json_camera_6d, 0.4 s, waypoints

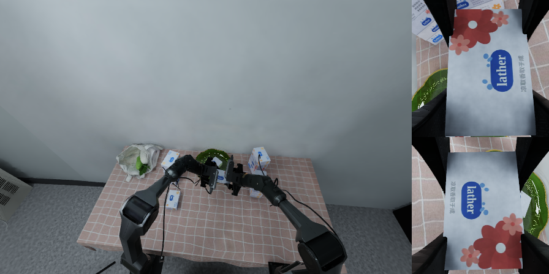R 111 203 847, -46 13 88, 23 -94 26, 54. L 51 194 865, 64 38 67, -25 93 -28, 59. Camera 962, 1 -65 -76
{"right": {"position": [0.111, 0.203, 0.847], "rotation": [-0.857, -0.326, -0.398, 0.233, -0.936, 0.263], "gripper": 0.054}, "left": {"position": [0.051, 0.194, 0.865], "rotation": [0.724, -0.013, -0.690, -0.250, 0.927, -0.280], "gripper": 0.059}}

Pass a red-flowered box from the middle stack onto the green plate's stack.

{"right": {"position": [0.119, 0.204, 0.843], "rotation": [-0.857, -0.329, -0.395, 0.239, -0.935, 0.260], "gripper": 0.100}, "left": {"position": [0.048, 0.191, 0.865], "rotation": [0.729, -0.049, -0.683, -0.216, 0.930, -0.298], "gripper": 0.019}}
